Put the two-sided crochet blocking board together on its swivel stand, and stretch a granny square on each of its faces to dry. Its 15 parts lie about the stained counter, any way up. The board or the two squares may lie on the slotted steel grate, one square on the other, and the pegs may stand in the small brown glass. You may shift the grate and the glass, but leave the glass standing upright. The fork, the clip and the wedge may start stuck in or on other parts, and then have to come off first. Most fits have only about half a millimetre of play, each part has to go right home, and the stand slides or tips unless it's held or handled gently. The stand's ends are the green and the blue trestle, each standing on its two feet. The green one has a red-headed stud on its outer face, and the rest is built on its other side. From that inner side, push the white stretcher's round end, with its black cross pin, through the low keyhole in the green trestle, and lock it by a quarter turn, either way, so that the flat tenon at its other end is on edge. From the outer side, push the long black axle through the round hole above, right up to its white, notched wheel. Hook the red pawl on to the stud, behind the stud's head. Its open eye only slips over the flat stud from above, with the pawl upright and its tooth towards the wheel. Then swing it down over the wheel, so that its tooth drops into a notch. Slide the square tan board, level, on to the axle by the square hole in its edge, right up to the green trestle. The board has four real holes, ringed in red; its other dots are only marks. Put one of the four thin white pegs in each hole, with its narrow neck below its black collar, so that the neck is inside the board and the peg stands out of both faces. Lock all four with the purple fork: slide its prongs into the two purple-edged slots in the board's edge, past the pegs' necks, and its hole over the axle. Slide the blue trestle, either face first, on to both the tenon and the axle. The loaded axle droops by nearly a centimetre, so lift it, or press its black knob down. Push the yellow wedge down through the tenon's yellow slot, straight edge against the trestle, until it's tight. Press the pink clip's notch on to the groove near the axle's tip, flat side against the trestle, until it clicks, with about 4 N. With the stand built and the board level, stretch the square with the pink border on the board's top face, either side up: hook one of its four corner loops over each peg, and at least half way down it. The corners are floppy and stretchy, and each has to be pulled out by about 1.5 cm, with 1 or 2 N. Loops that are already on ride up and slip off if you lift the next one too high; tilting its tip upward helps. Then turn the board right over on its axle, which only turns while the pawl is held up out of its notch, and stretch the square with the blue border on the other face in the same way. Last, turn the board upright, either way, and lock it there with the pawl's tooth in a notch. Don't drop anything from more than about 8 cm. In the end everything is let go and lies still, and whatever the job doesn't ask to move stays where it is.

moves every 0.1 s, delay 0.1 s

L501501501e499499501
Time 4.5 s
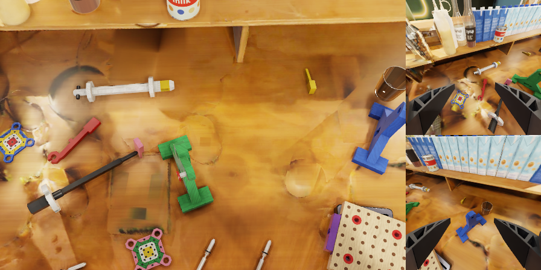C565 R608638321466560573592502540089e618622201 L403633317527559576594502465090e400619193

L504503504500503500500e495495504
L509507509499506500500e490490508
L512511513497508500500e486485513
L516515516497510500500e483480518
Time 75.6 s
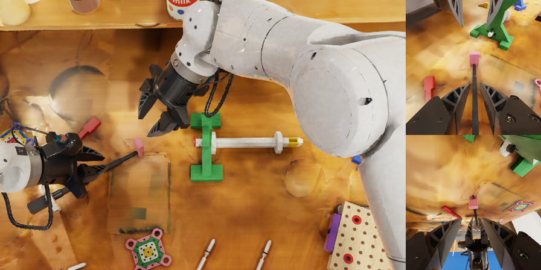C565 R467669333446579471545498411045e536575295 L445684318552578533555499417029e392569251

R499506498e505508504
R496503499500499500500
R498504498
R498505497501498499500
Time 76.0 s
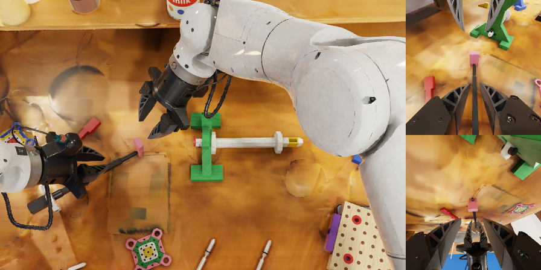C565 R467671332448580470547498412045e537577296 L445684318552578533555499417029e392569251

R499506498
R498506498500498499500e503508502
R499505499e505508503
R496500499
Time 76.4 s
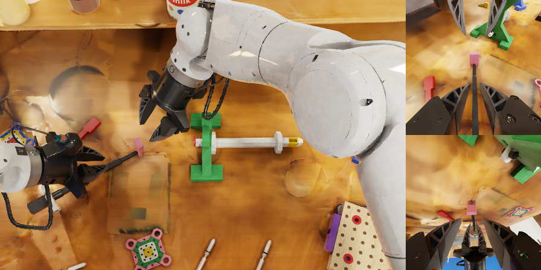C565 R467673332451582470549497413045e537579296 L445684318552578533555499417029e392569251

R498500500
hold
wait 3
L508506506495499496500
L514511511492499494500
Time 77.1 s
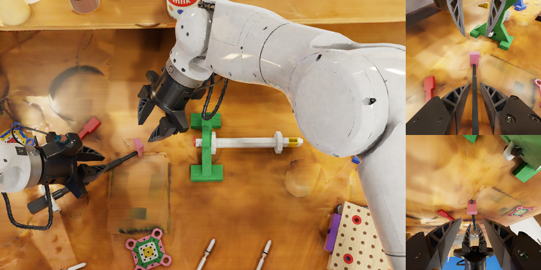C565 R467674332450581469549497413045e537580296 L446684319553578533556497417029e392570252

L512513509492499495500
L510514504494500497500
L508512504496500498500
L508510503
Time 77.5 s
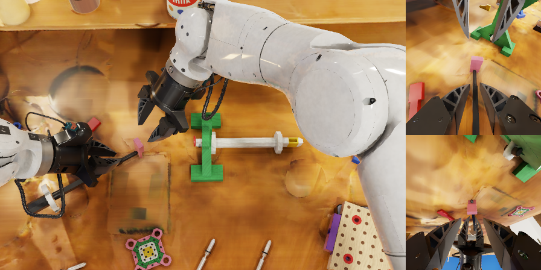C565 R467674332450581469549497413045e537580296 L451688323558577527556486419029e395573260

L506507502
L504506502
L503505503
L503505502
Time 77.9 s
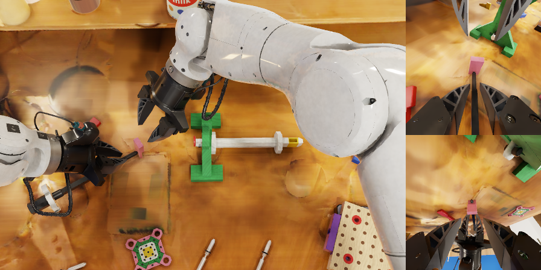C565 R467674331450581469549497413045e537580296 L453691323559577525556484419029e397575263

L503504502
L503504502
L503504502
L502504501
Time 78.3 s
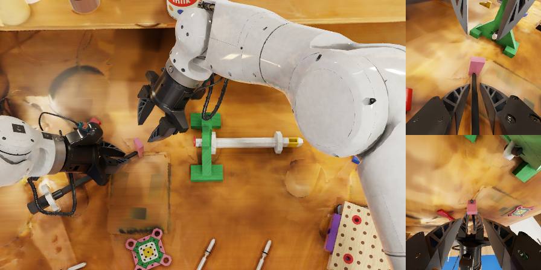C565 R467674331450581469549497413045e537580296 L454692324559577525556484419029e398576265

L501502501
hold
hold
hold
L500500501499500500471
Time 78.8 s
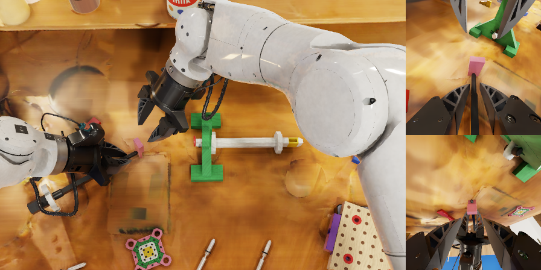C565 R467674331450581469549497413045e537580296 L455693324559577525556484419029e398576266

L500500501499500500471
L500500500500500500484
L500500500500500500491
L500500500500500500491
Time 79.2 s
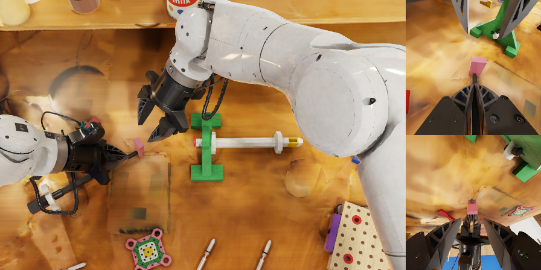C565 R467674331450581469549497413045e537580296 L455693324558577525556484419010e398576266

L500500500500500500491
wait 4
R499505499501499501500
R497510498501498502500
R497513498500497502500
R498512499
R499510499501498501500
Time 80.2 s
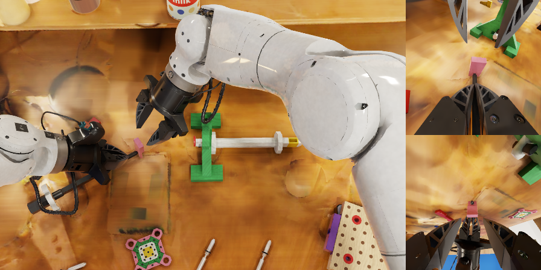C565 R466677331449580468552499414045e537584297 L455693324558577525556484419010e398576266

R498509499
R498509500501499501500
R498508500e504510502
R499507500501499501500e504510502
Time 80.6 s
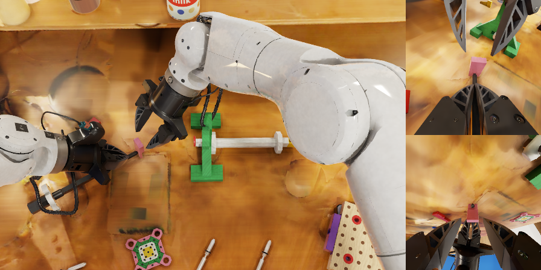C565 R465681330449580468554501416045e536587297 L455693324558577525556484419010e398576266

R497503500
R498503499
R498503499
R498504498
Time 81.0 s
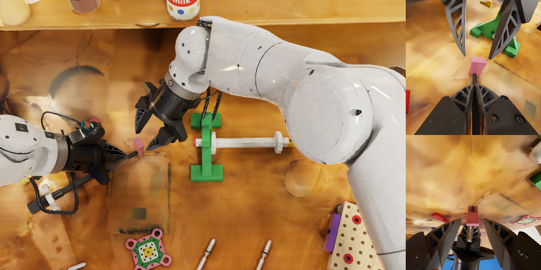C565 R464682330448579468554502416045e537589297 L455693324558577525556484419010e398576266

R497505498
R497505499
R497505499
R498504499
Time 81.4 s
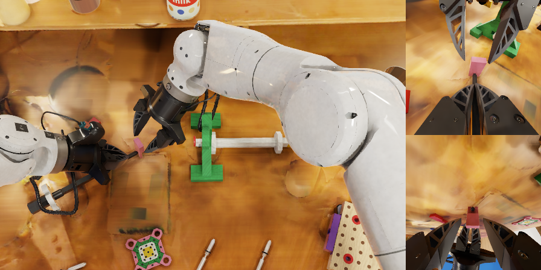C565 R463684330448579468554502416045e537591297 L455693324558577525556484419010e398576266

R498504498e503507501
R498505499e503508501
R496503498
R497504499
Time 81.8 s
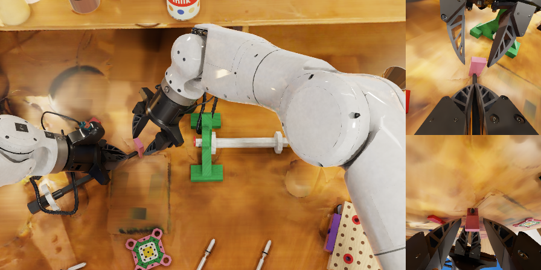C565 R463685329448579468554502416045e537592297 L455693324558577525556484419010e398576266

R498502499
hold
hold
hold
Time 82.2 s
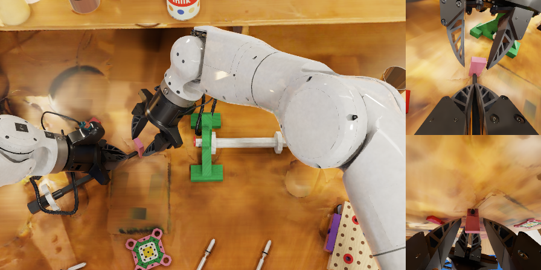C565 R462686329448579468554502416045e537593297 L455693324558577525556484419010e398576266

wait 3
R500500500500499500460
R500500500500499500460
R500501500500500500468
R500501500500500500475
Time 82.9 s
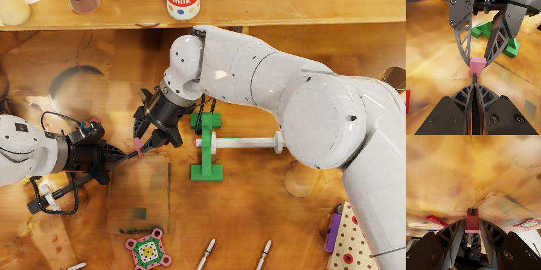C565 R462686329448579468555502416025e537593297 L455693324558577525556484419010e398576266

R500501500500500500475
R500501500500500500475
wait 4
R500497500
R501493500
R501489500
R501488501
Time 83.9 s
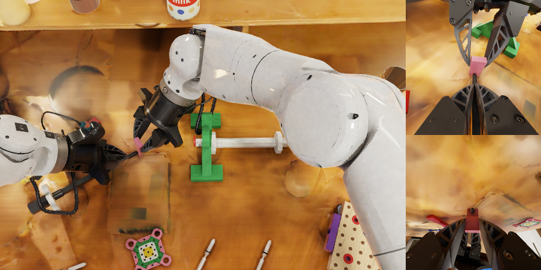C565 R462685329448580468555502416025e537592297 L455693324559577525556484419010e398576266

R501489501
R502489501
R501492500
R500496500
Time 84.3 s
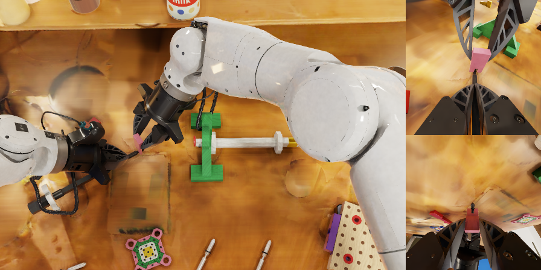C565 R463681329448580468555502416025e538589297 L455693324559577525556484419010e398576266

hold
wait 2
L500501499500500500520
L500501499500500500520
L501500500500500499515
